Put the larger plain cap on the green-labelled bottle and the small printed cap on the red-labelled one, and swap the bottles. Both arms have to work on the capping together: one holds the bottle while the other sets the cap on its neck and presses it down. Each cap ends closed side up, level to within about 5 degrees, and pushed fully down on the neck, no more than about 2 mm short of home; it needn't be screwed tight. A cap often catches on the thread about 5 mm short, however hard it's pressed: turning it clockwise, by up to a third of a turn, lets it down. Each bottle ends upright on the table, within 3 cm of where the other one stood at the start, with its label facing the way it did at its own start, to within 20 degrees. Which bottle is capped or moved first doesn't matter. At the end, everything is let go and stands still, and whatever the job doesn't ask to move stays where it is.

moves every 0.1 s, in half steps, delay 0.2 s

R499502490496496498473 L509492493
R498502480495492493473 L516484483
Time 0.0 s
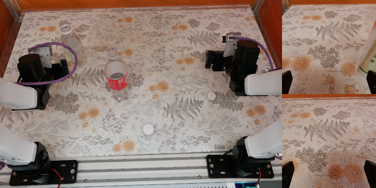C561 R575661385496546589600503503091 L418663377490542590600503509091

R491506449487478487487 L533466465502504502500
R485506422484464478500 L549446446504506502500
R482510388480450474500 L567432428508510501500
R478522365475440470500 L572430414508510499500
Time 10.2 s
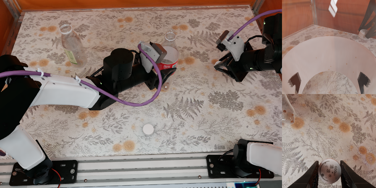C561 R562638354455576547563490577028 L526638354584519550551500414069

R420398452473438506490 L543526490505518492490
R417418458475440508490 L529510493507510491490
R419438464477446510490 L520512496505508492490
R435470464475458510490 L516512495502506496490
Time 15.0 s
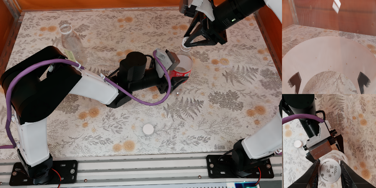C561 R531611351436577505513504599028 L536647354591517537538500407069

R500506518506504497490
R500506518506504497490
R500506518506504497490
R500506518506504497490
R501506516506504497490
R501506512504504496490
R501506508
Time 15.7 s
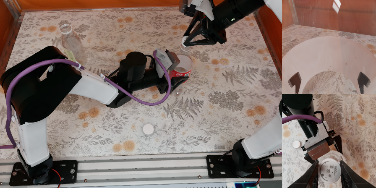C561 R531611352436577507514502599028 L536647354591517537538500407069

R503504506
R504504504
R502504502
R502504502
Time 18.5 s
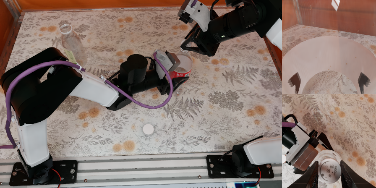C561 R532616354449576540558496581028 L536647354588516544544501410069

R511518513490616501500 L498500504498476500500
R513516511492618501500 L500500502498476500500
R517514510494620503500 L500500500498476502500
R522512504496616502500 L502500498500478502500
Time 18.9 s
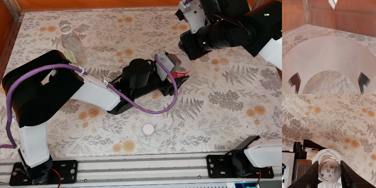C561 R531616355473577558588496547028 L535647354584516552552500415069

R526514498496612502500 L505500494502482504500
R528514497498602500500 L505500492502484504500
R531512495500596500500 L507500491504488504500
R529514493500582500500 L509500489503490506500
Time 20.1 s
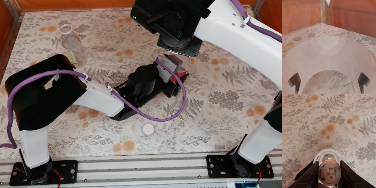C561 R532616355528577557590498457028 L534647355574516566567500425069

R512502501502510500500 L509500493
R512502503500510500500 L509500493
R512502503500510500500 L509500493
R512502503500510500500 L509500493
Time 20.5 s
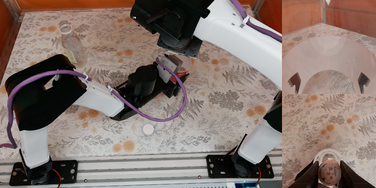C561 R532616355528577557590499457028 L534647355573516566567500426069

R510502503502510500500 L507500495
R510502503502510500500 L507500495
R510502503502510500500 L506500497
R510502503500510500500 L506500497
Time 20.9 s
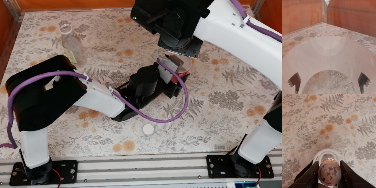C561 R533616355529577556590498456028 L534647355572516568568501427069

R508502503500508500500 L504500496
R508502505500508500500 L504500496
R508502505502508502500 L504500496
R508502505502508500500 L504500496
R508502505500508500500 L504500496
R508502505500508500500 L504500496
R508502505500508500500 L504500496
R508502505500508500500 L504500496
R504498502500508500540 L502500498500504500522
R498496500502508500540 L500500500500504500522
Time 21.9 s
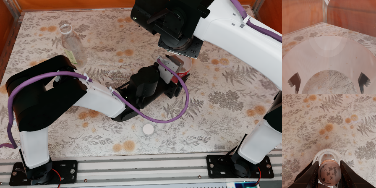C561 R533616355530577556590498456028 L534647355572516568569501427069

R500492498502504500529 L496498504500502500514
R507482495502500498508 L486492521502494498500
R511468495506498503500 L474480518504492496500
R511456495508498505500 L467468513505492494500
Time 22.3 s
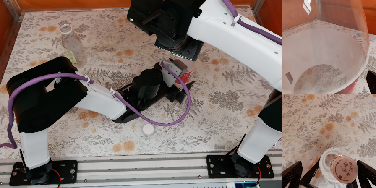C561 R532618356531578555587500451074 L537649351575520563564501424090

R511426495515496513500 L448452497505494494500
R511394493524496522500 L431438482505494492500
R513388485524492524500 L419428468507496493500
R518392476522488524500 L415428462507496495500
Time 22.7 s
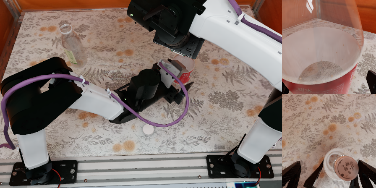C561 R530615357527577557587506451074 L534647349575521563564501423090

R517432447510470519500 L405438485503490494500
R509470425503452512500 L397450509499484492500
R495520401497426506500 L370468540497474492500
R477548395498410504500 L344484560495466493500
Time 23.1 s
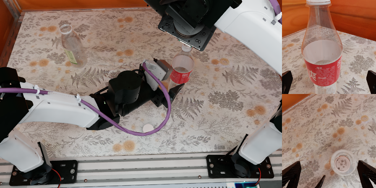C561 R532604354515576564587520455074 L524635341577516562562500422091

R460570408504400504500 L325498572497460494500
R443572420511394507500 L323500570499460494500
R434576434521392510500 L325510564499458494500
R425570441531390515500 L328512560500458496500
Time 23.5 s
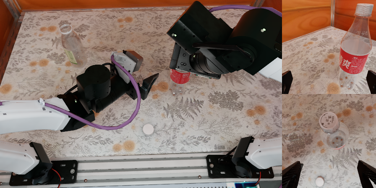C561 R532619334487580558598519495074 L499631348567515573574499433090

R421566447541392518500 L328516555502456496500
R416560448548392521500 L326516552504454498500
R414558450556394521500 L327518548504452500500
R414554450562394524500 L329518547504450502500
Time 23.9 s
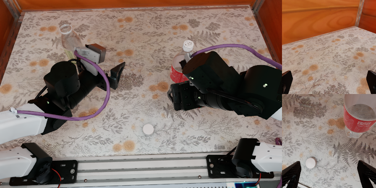C561 R527637325463578550591519537074 L476632356551515585586498448091

R414556450564398524500 L333522545502452504500
R414554450566398524500 L337526543501452506500
R417540462553416517500 L369532544502462504500
R422522479541434512500 L401540545502472504500
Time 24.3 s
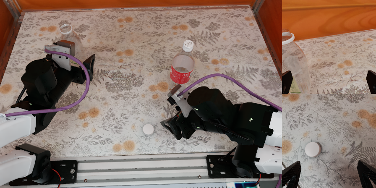C561 R521659315441571539564512576074 L450636365528516595596499472091

R428494495529456511500 L442526537508484503500
R444484501521470510500 L463500529516488501500
R458468502519480514500 L474472520522492500500
R464458503518484518500 L473464514522490500500
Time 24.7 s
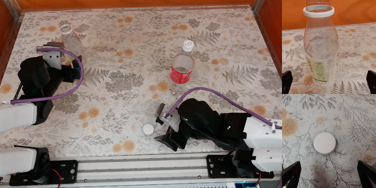C561 R515671311435571527542503591074 L439647370517526595599499483091

R468456503518486518500 L473464510520490500500
R472456503516486518500 L471470507516490499500
R474460504515488515500 L471476505514490499500
R474460504515488515500 L471478505512490499500
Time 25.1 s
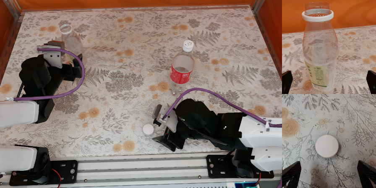C561 R513671311434570527539501592074 L439646372517522596598500482091

R474460504515488515500 L471478505512490499500
R476460504515488515500 L471478505512490499500
R476462504515488515500 L471478505512490499500
R476462504515488515500 L471478505512490499500
R476462504515488513500 L473480506512490499500
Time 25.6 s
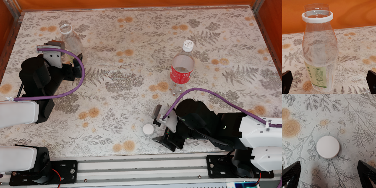C561 R513671311434570526538501592074 L439646372517522596598500482091

R476462502515490513500 L482486502510492501500
R476462502515490513500 L488494501506496501500
R478462504515490513500 L490502499
R477462506515490513500 L490504497
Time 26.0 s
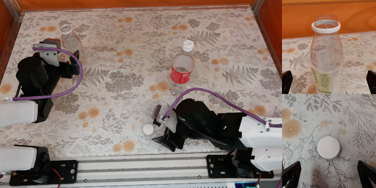C561 R513671311433570526538501593074 L437643373515517597599500485091

R477462506515490513500 L492506497
R477462506515490513500 L492506495
R477462506515490513500 L492506495
R477462506515490513500 L492506497
R478464504513492513500 L492506497
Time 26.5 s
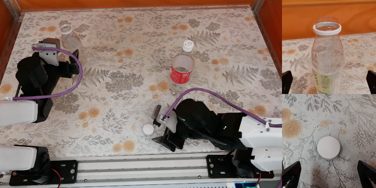C561 R513671311433570526537501593074 L436642373515516598599500485091

R480466504511492513500 L492506495
R480466504511494513500 L492506497
R482466504511494513500 L492506495
R482466504511494513500 L492506495
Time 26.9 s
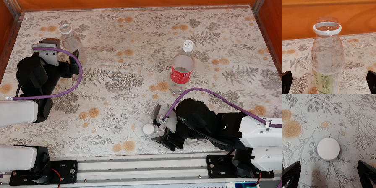C561 R513671311433569526536500593074 L436642373515516598599500485091

R482468504511494513500 L492506495
R482468504511494513500 L492506495
R482468504509494513500 L492506497
R482468504509494511500 L494506497
R484470503509494511500 L496502500
R482470502509494511500 L496504498
R484470505509494511500 L496504500
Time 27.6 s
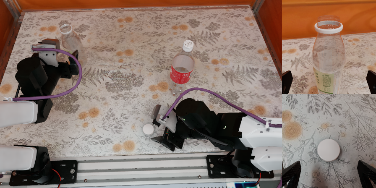C561 R512670311432569526536500593074 L436642373514516598599500486091

R484470505509494511500 L496504500
R484470503509494511500 L498504500
R482470502509494511500 L498504500
R482470502509494511500 L498504500
R484470505509494511500 L498504500
R484470505509494511500 L498504500
R484470505509494511500 L498504500
R482470502509494511500
R482470502509494511500
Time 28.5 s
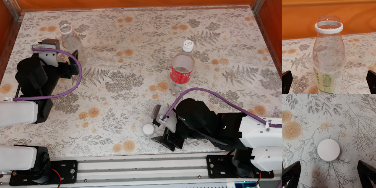C561 R512670311432569526536500593074 L436643373514516598599500486091

R484470503509494511500
R484470503509494511500
R482474504507494509500 L500504504
R479480506505494507500 L501508510
